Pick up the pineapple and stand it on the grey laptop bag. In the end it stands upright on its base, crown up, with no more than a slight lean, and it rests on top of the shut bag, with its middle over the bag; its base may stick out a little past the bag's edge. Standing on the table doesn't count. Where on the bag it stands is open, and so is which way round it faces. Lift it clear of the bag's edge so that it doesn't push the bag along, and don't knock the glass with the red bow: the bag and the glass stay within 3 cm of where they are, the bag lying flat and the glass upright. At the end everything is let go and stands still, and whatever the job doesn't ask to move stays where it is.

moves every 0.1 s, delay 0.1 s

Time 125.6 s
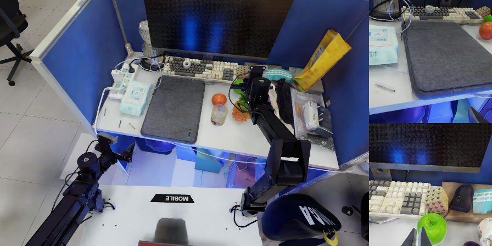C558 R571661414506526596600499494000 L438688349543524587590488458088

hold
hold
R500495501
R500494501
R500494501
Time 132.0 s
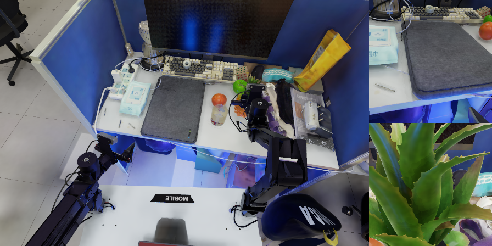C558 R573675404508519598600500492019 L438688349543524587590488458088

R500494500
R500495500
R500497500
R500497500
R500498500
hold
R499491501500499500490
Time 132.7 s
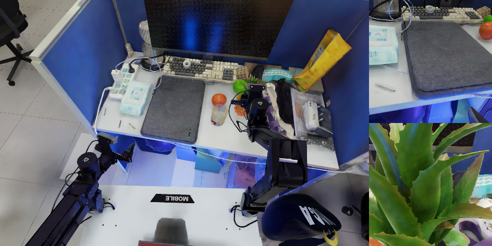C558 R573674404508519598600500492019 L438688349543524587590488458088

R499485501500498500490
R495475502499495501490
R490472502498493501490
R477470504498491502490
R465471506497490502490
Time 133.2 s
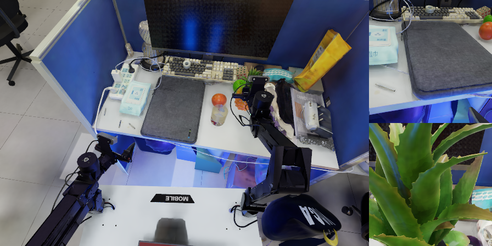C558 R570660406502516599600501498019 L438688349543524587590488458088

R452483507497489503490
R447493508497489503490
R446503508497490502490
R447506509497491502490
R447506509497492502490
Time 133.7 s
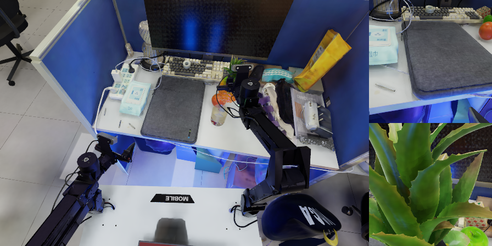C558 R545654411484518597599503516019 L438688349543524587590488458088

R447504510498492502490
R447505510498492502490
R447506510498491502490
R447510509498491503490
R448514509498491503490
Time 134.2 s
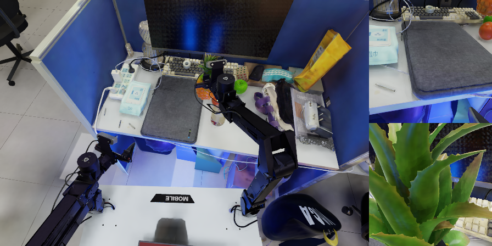C558 R519656416469518593595507530019 L438688349543524587590488458088

R452524508498491502490
R457531508499491502490
R469535505500493502490
R479535503500494502490
R489527501500497502490
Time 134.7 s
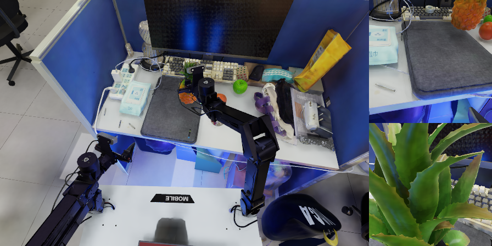C558 R503668419459520589591509540019 L438688349543524587590488458088

R494524500
R496517499
R498514499
R499510499
R499509499
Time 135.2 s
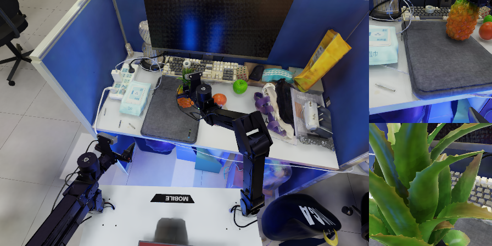C558 R501677420457518589590510541019 L438688349543524587590488458088

R499507499
R499505499
R499504499
R499505499
R499504499
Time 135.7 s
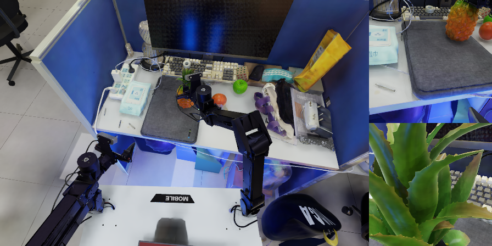C558 R501678420457518589590510541019 L438688349543524587590488458088

R499503499
R499502499
R499502499
hold
R500502499
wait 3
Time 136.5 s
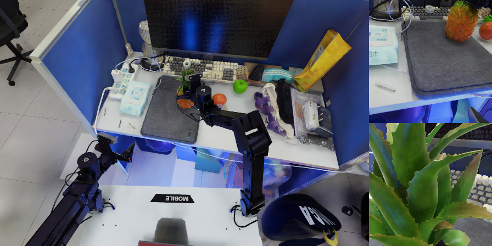C558 R501678420457518588590511542019 L438688349543524587590488458088

hold
R500501500500500500539
R500502500500500500539
R500501500500500500531
R501501501500500499511
hold
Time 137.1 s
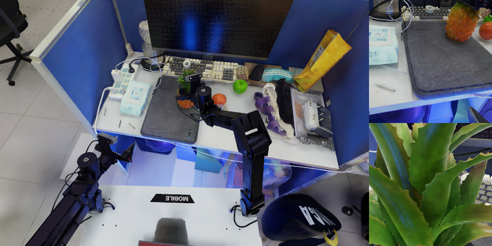C558 R500678419456519588590511542056 L438688349543524587590488458088

hold
R500498501
R501498501
R505498492501501500532
R510498483501501500532
R517494471501501501519
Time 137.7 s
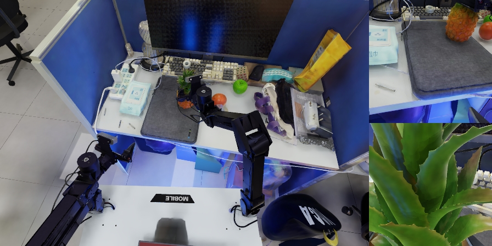C558 R502681416456521588590511542084 L438688349543524587590488458088

R521488463
R522485460
R522485461
R518488469
R514490476
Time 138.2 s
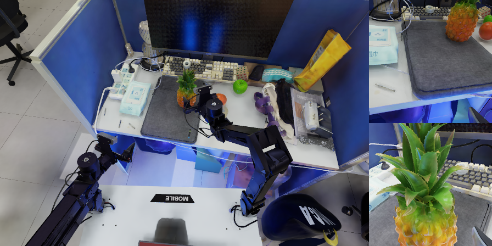C558 R511675398457519588590511542087 L438688349543524587590488458088

R507494487
R503497495
R501500498
R501501498
hold
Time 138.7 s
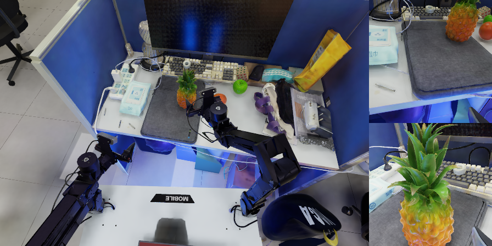C558 R512674395457518588590511542087 L438688349543524587590488458088

hold
hold
hold
hold
hold
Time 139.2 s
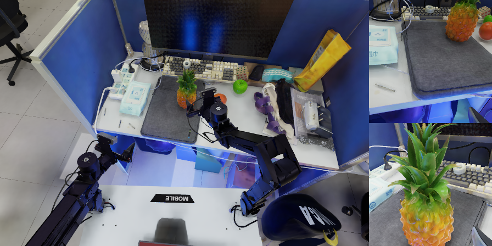C558 R512674395457518588590511542087 L438688349543524587590488458088

hold
hold
hold
hold
hold
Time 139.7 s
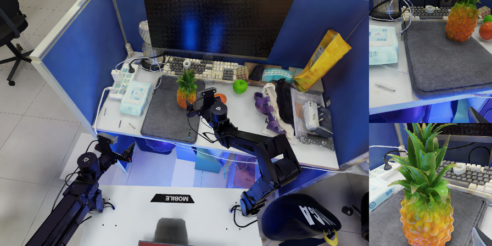C558 R512674395457518588590511542087 L438688349543524587590488458088

hold
hold
hold
hold
hold
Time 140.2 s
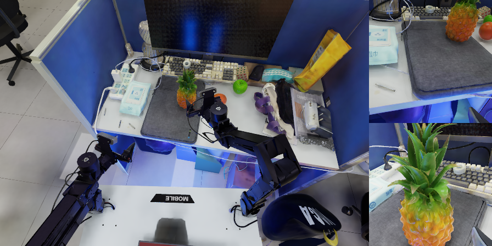C558 R512674395457518588590511542087 L438688349543524587590488458088

done
